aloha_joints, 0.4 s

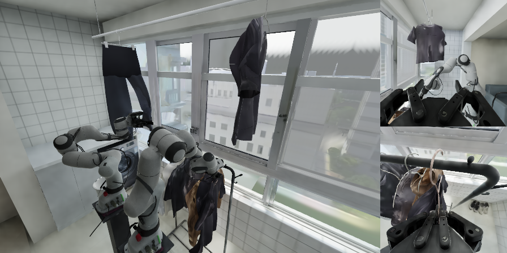R joints 104 -13 -109 -143 35 177 -59, 580 -288 1268, 52 16 -84, 27 -96 -2, 6. L joints -39 -78 55 -152 -44 109 86, 289 157 1682, 3 -99 14, -100 -3 2, 88. Camera -332 -856 2101, 69 63 -35, 68 -73 1
[-0.673, -1.359, 0.954, -2.654, -0.764, 1.899, 1.496, 1.00, 1.814, -0.229, -1.902, -2.499, 0.607, 3.091, -1.034, 0.06]

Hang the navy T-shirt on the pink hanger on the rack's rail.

[-0.673, -1.359, 0.954, -2.654, -0.764, 1.899, 1.496, 1.00, 1.838, -0.220, -1.925, -2.471, 0.580, 3.098, -1.016, 0.00]
